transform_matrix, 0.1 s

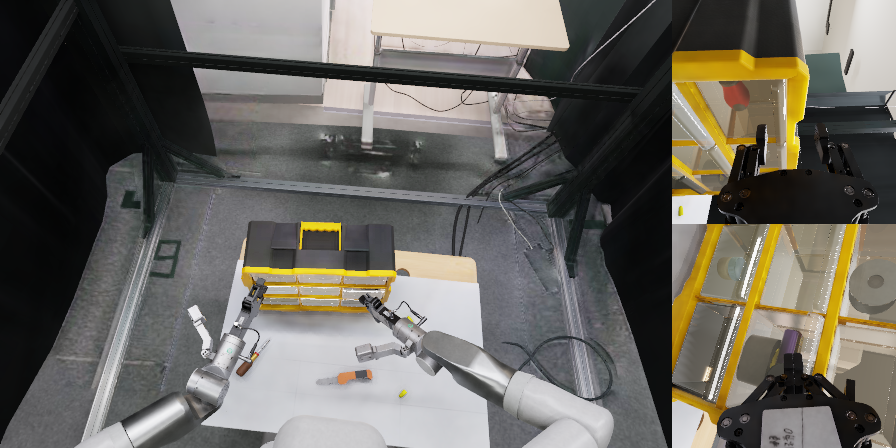R 468 -44 192, 59 70 -40, 26 31 92, 0. L 433 221 300, 96 -27 1, -1 0 100, 44. Camera 56 15 1346, 48 3 -87, 10 -99 2
right matrix: -0.762 0.263 0.591 0.468 0.647 0.306 0.698 -0.044 0.002 0.915 -0.403 0.192; gripper: 0.000
left matrix: 0.268 -0.007 0.963 0.433 0.963 -0.003 -0.268 0.221 0.005 1.000 0.006 0.300; gripper: 0.044

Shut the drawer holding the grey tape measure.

right matrix: -0.761 0.259 0.595 0.475 0.649 0.308 0.696 -0.044 -0.003 0.916 -0.402 0.192
left matrix: 0.268 -0.007 0.964 0.433 0.964 -0.003 -0.268 0.221 0.004 1.000 0.006 0.300; gripper: 0.045
